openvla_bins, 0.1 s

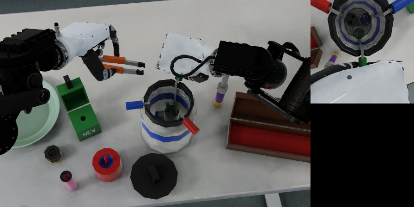R 57 -64 874, -6 38 92, -92 -39 10, 13, tips -26 121 183, -32 161 205, -38 125 157, -59 130 148, -79 136 140. L -80 -80 780, 52 45 72, 15 -88 44, 29, tips 10 116 196, 12 178 203, 23 127 151, 45 133 145, 66 138 140. Camera 888, 0 -47 -88

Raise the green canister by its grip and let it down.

128 128 128 128 128 128 116 127 123 131 128 136 129 128 128 128 128 128 128 128 128 128 128 128 128 128 128 128 95 128 128 128 128 128 128 128 128 128 128 128 128 128 128 128
